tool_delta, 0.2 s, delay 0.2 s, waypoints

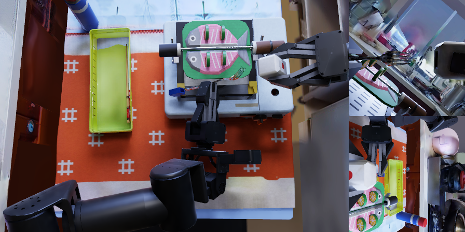R 186 552 198, -87 48 -2, -2 0 100, 40. L 64 646 183, 8 -9 99, 64 77 2, 13. Camera 843, -2 98 19, 100 2 0

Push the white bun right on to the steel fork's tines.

R500500500500500500460 L491504501500500500487
